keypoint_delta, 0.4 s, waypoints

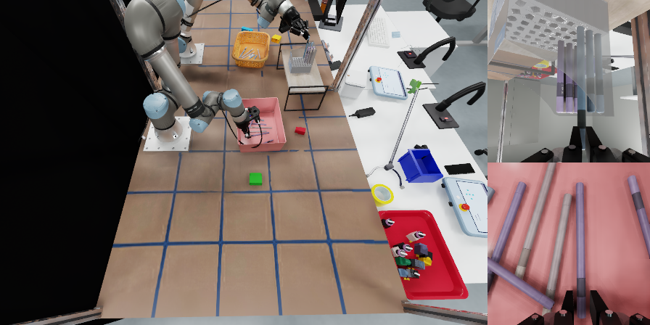R 21 961 718, 26 96 5, 21 0 -98, 17. L 343 665 1163, 58 34 -74, 79 0 61, 7. Camera 979, -1 87 49, 100 1 0

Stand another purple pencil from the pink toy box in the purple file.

R500492500503500483495500517 L496497505509500506492500493
